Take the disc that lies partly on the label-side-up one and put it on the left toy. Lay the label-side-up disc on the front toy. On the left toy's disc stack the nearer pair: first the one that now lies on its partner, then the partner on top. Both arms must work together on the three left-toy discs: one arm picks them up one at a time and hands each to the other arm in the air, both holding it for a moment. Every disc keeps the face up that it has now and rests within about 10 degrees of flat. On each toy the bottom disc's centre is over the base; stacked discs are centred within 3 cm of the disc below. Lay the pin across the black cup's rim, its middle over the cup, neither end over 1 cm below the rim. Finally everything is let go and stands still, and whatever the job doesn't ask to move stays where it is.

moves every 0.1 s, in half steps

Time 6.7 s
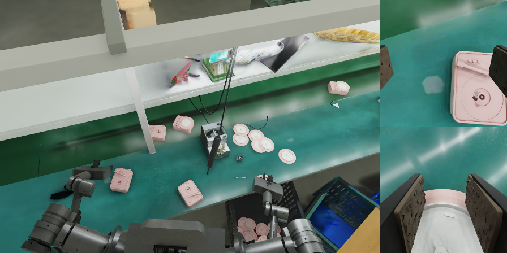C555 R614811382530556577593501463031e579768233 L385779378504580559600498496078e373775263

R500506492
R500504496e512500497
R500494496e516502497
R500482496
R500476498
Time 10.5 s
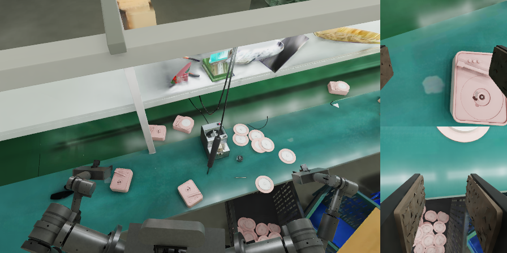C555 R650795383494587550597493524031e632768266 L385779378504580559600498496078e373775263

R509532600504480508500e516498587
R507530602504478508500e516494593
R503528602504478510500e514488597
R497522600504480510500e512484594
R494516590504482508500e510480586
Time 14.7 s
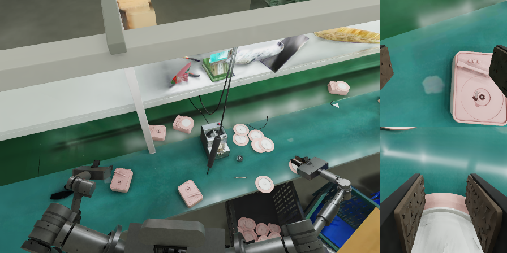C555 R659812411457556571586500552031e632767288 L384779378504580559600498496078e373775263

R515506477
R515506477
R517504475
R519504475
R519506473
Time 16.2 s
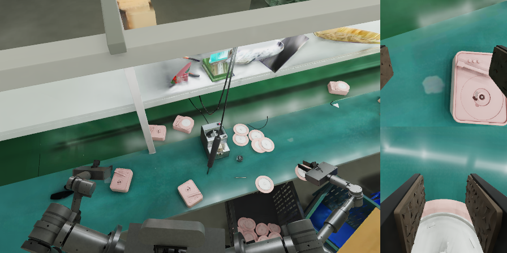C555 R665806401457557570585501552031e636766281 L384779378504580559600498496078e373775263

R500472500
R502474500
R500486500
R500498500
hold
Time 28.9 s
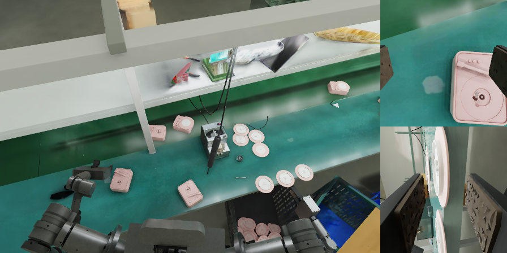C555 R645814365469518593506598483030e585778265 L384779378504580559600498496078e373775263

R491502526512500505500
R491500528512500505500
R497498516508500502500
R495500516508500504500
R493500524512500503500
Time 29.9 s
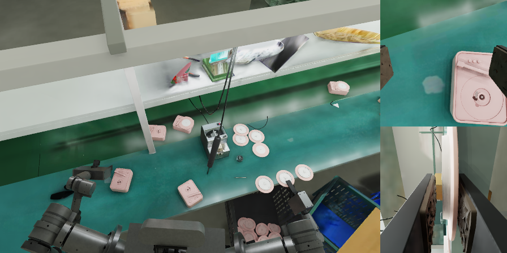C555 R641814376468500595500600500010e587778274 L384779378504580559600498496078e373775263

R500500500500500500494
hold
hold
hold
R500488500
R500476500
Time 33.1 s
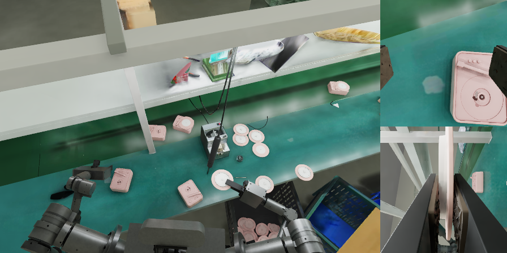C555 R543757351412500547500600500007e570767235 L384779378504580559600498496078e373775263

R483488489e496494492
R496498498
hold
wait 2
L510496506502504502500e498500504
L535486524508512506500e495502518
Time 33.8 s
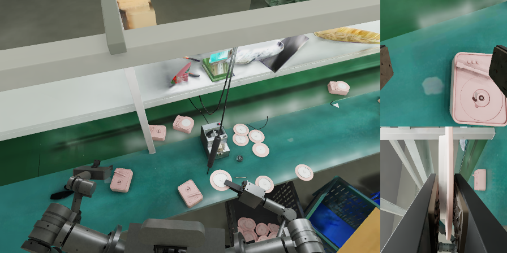C555 R541755350411500546499600500007e570766234 L386779379504579561600500494078e373776265

L568470547516526509500e492506534
L603454561525538515500e488506553
L635440568531546521500e485506569
L667428563537556524500e486504583
L696418547543562528500e486500589
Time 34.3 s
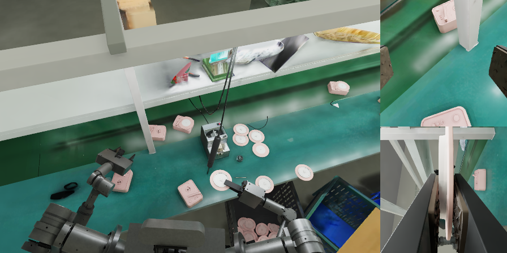C555 R541755350411500546499600500007e570766234 L421764395521562575587524456078e370776280

L713414524549566532500e488496595
L726416492556570536500e490490597
L728428458558570535500e492484598
L725444426560570535500e497480600
L706464397558566535500e500476594
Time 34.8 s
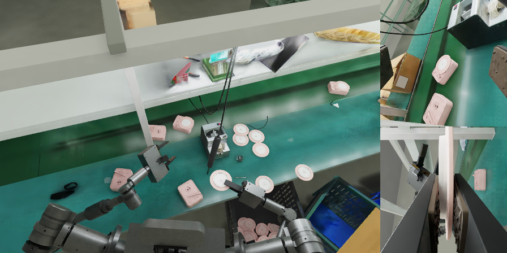C555 R541755350411500546499600500007e570766234 L481746385556534575533574442078e368773305

L683486376558564533500e502474590
L652506369555560532500e502472578
L622526366549554530500e503472570
L594534376543548524500e505474560
L565538397535540518500e502476548
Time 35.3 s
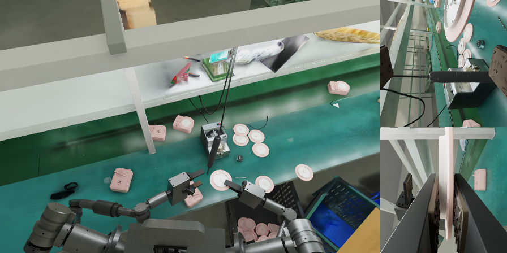C555 R541755350411500546499600500007e570766234 L516750351583522551488597478078e368767324

L541534424527528515500e502482534
L520520457514516509500e503490520
L507508484504506502500e500496508
hold
hold
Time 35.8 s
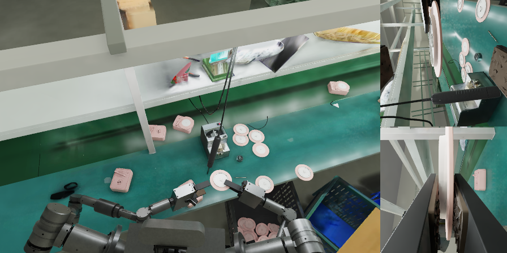C555 R541755350411500546499600500007e570766234 L520754343587522545481598489078e369764328

hold
hold
L512500505504500496460
L521500513506500492460
Re537498480 L523502515506500490471
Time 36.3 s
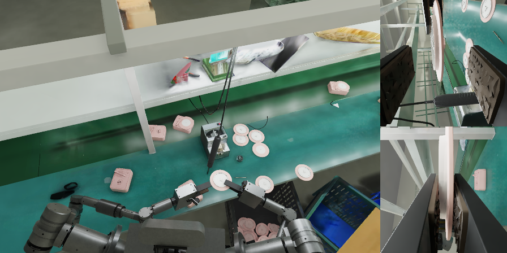C555 R541755350411499546499600500007e570766234 L523754345588517545485599492039e369765327

Re547498476 L525502513505500488487
L516502507504500492495
L516502507504500492500
L523500513506500490500
Re543496480 L525500513508500490500
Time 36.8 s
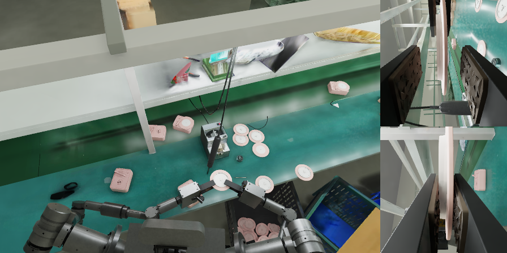C555 R542755350411500546500600500007e575766232 L529754348589506546495600497030e372768322

Re545496480 L523500513508498490500
L516502507504500492500
L506502504502500498477
L500502502500500500477
L500500500500500500494
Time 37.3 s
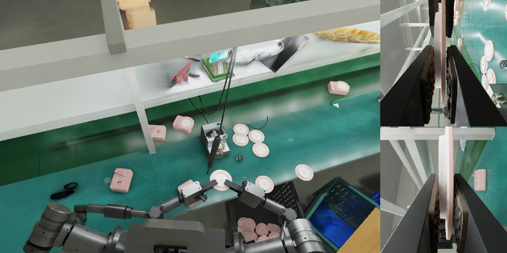C555 R542755350411500546500600500007e579766230 L531755350589501546499600499008e374770318

hold
hold
hold
hold
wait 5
R500500500502500500536
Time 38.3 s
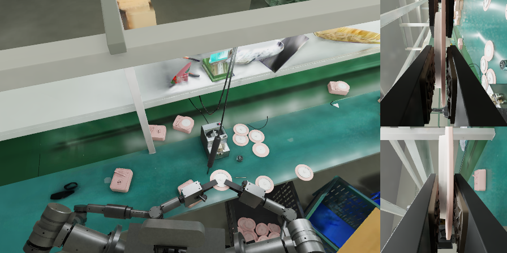C555 R542755350411500546500600500016e580766230 L531755350589501546499600499008e374770318

R500500500500500500536
R502500500500502500518
hold
hold
hold
R508492498 L500488500
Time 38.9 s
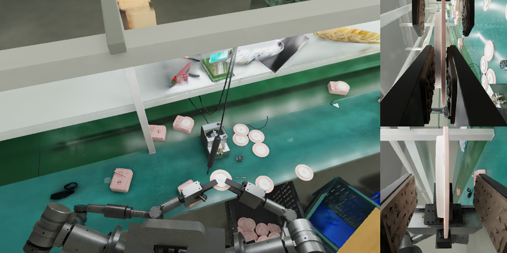C555 R542755350411499546499600500043e580766229 L531754350589501546499600499008e374770319

R516482493 L500478500
R516480489e526498493 L500476498
R518482491e528498491 L500476500
R518482491 L500474500
R518480491 L502474500
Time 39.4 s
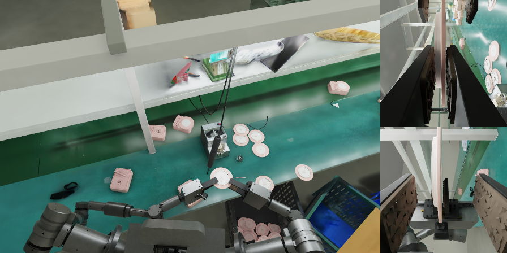C555 R546750347411499546499600500043e584765228 L531748350589501546499600499007e375769322

R518480491 L502476500
R516480491 L500476500
R510490496 L500486500
hold
hold
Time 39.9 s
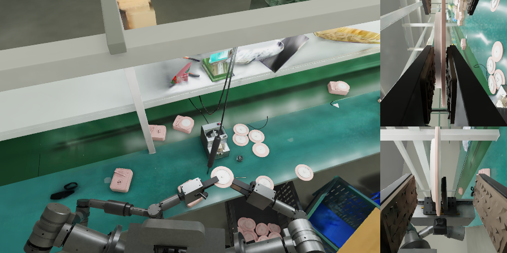C555 R549747346411499546499600500043e586765227 L532744349589501546499600499007e376768323

hold
L492504508498498498500e494502492
L469510531496492496500e475506479
L437522559492482494500e452508458
L402538581488474495500e433508437
L370554592486468495500e416504416
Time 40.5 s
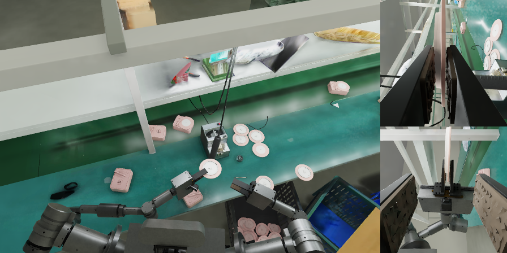C555 R549747346411499546499600500043e586765227 L515749363581501559504600492007e365769313

L340566593484464495500e403496398
L314576586486460497500e397482381
L295586565488460503500e396466369
L282590542490464506500e396446359
L278588516490466510500e401426354
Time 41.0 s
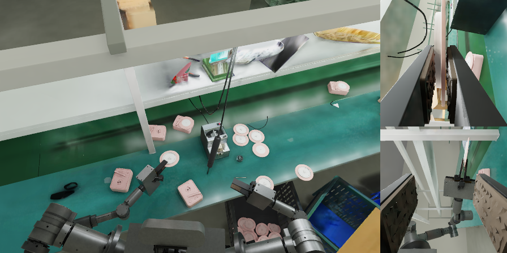C555 R549747346411499546499600500043e586765227 L463769381556508583510598484007e339760281

L283582490491470514500e412408358
L298572465491478516500e422394367
L320564450491484520500e437384385
L341554441489488521500e451382400
L363544436489492519500e462384418
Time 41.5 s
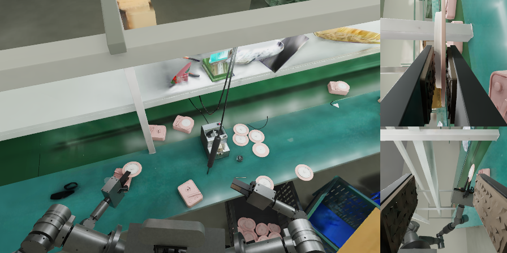C555 R549747346411499546499600500043e586765227 L419784373540521590500597478007e322736252

L389534437489496517500e473394437
L413526444491500516500e482408453
L440518457493500512500e489432468
L467510475494500506500e495462482
L488504491e500486492
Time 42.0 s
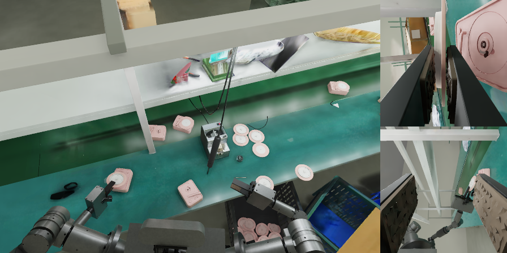C555 R549747346411499546499600500043e586765227 L398790360535532588489595470007e317716241

hold
hold
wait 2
R519514513500506498500e498502504
R570556545498522496500e488504509
R635610572496542494500e473506515
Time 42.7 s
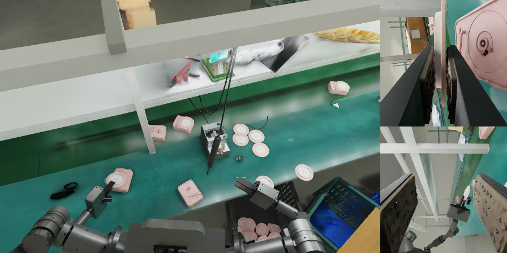C555 R560755352417502556502600500043e584765228 L398790360535532588489595470007e317715241

R685654570494554490500e463508522
R710686545488560491500e459508524
R704696505484560491500e457506522
R671684468484552491500e461502520
R624652452484542495500e467500516
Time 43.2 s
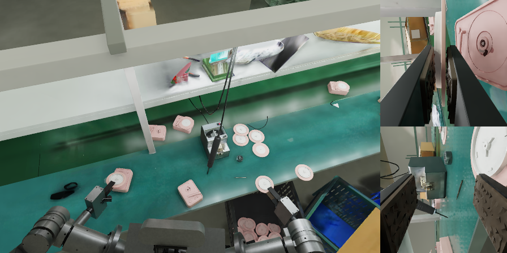C555 R607800357453516587508599487043e575767233 L398790360535532588489595470007e317715241

R568596461488526499500e478500509
R523536483496508500500e492500504
R504506498
hold
hold
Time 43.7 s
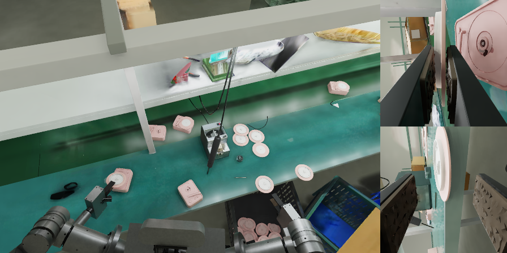C555 R615812352463520591507598481043e573767235 L398790360535532588489595470007e317715241

hold
R496504510506500502500
R491506522510500504500
R489508527512500505500
R491506526512500505500e516508507
R495504516508502504500e518502495
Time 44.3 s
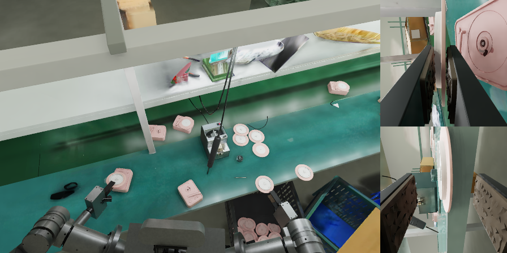C555 R613813358463511592504599490043e574769239 L398790360535532588489595470007e317715241

R495504516506500502500 L502510500
R491502522508500502500 L502522500
R489500527508500504500 L502526500
R489500527508500506500 L504524500
R489502527510500504500e517508511 L502524500
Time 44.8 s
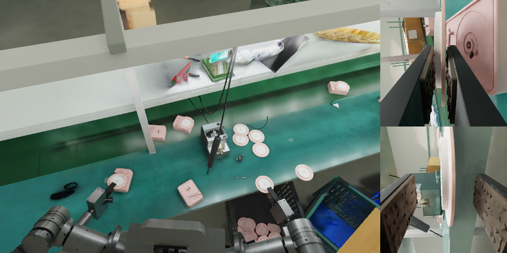C555 R611814364463503593501600497043e576771242 L398795360535532588489595470007e318718242

R491500520508500504500e518506503 L502518500
R498500508502500502464 L502504504500500500522
R500500502500500500464 L502490508500500500522
R500500500500500500483 L498494494492500504507
L491506478482500507500
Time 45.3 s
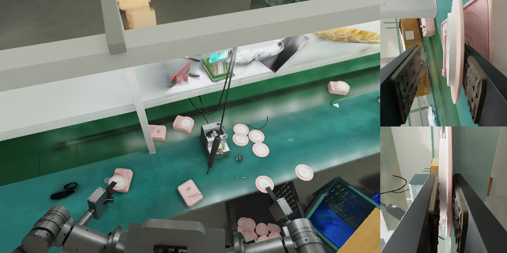C555 R611814365463500593500600500007e578771242 L399796359535536586487593466029e319719240

Re514498489 L489510472478500507500
Re515498487 L493506484488500505500
L491504484488498505500
L489506476480500509500
L489506472478498507500
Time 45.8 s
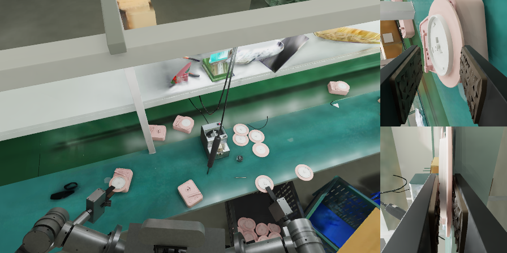C555 R610814366463500593500600500007e579771241 L396798354532552579479585452029e327716227

L493504484488496501500
R500488500 L498504494
R500476500e509492480
R500474500e509492480
R498486500
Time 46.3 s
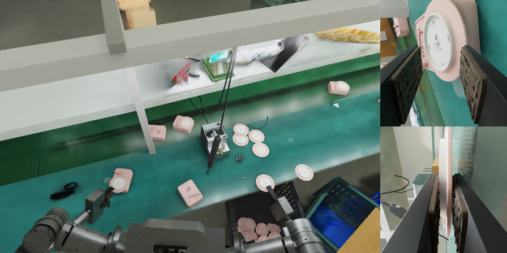C555 R610810366463500593500600500007e580770238 L396798353531555578480584449029e327713226

R498488504 L498490494
R496484508 L498478490
R496482510 L495476488
R496482510 L493476488
R494482510e511496487 L493476488
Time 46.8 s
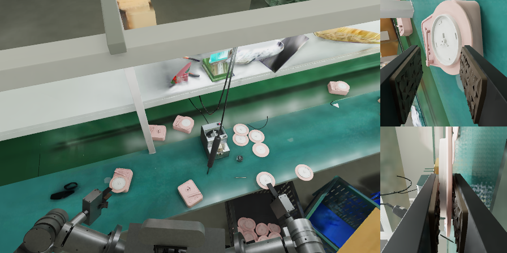C555 R610806368463500593500600500007e580770237 L395793350531555577480584449029e328708223

R494484510e513496487 L495476488
R494484508 L495476488
R496484508 L493478488
R498490504 L496488494
hold
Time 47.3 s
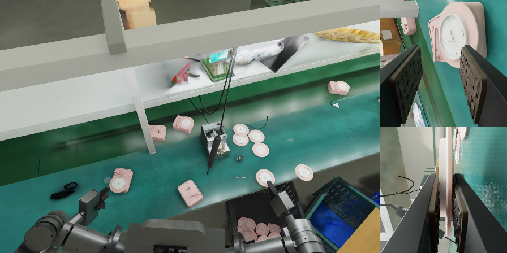C555 R609802370463500593500600500007e581769235 L394788348531555578480584449029e333703217

hold
hold
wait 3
R478484503502494500500e498500500
R420442504506476504500e490498498
R352392495508458506500e478496497
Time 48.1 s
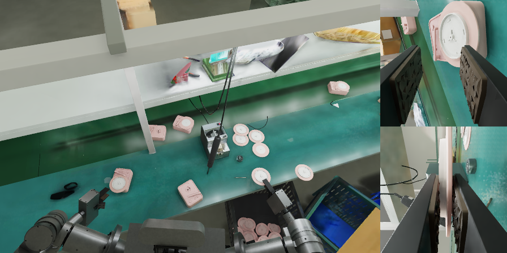C555 R602797370456498590499600501007e581769235 L393787348531555578480584449029e333703217

R307362477508444504500e470494495
R292354451506438502500e468492495
R303366429500440496500e466492496
R334390417498448492500e468492495
R379420425496460490500e474492497
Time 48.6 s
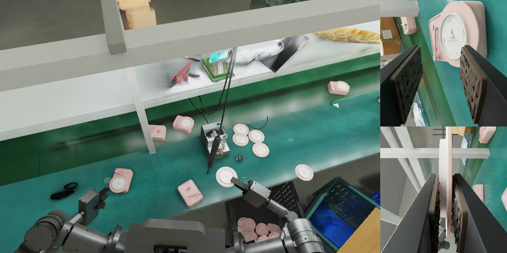C555 R548759354414497552497600501007e572767234 L394787348531555578480584449029e333703218

R432454453498478492500e486496499
R477482483500492498500e494498498
R496498496
hold
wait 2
L504500504e500506502
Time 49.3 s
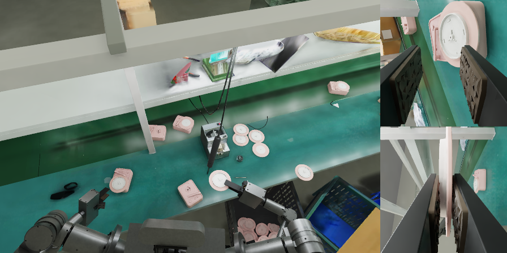C555 R542755349411499546499600500007e570766234 L394787348531555578480583449029e333704218

L519494517504500496500e498524508
L537486532509498488500e497548516
L556478548513500485500e495570526
L575470559515500483500e496590540
L593464566517500479500e498606554
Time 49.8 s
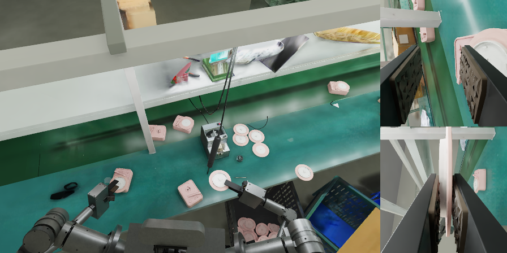C555 R542755349411499546499600500007e570766234 L408782359536543583490590458029e332720226

L609458567517504479500e503616570
L627452564515508477500e508622588
L645448556513510475500e517624603
L660442543513516479500e525618619
L669442526509520484500e536610631
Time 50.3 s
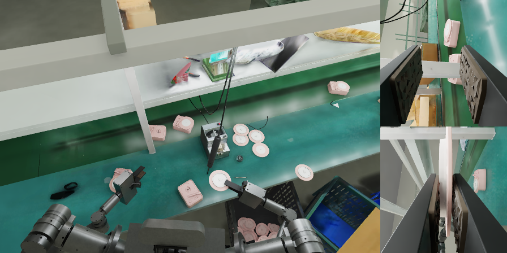C555 R542755349411499546499600500007e570766234 L444770373551525582504595469029e336750251

L679442508507524488500e546596640
L684442488508530492500e555582648
L681444468510534496500e561564645
L676450448510534500500e569550645
L659460433510534506500e570532635
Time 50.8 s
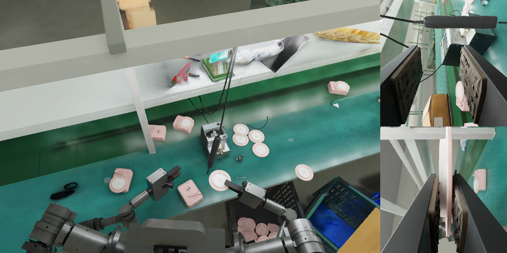C555 R542755349411499546499600500007e570766234 L491758365573518566499597475029e351769288

L641466426512534509500e570518625
L619476423513532511500e565508609
L597484426513530513500e558500591
L573490435511524512500e549496572
L550496452508516508500e536494550
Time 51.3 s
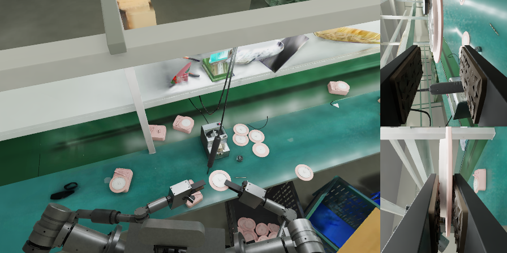C555 R542755349411499546499600500007e570766234 L517754346586521547483598487029e366771312

L529498473506510506500e521496529
L512498489e509498512
hold
hold
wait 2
L510502506502500494500
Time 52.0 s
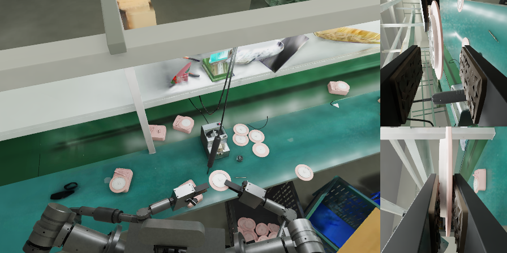C555 R542755349411499546499600500007e570766234 L521754344587521545481598490029e369771315

L521502511503500488500
Re537498482 L523504513505500488500
Re547498478 L523502513505498488500
L523502513505498488500
L525502513507500488500
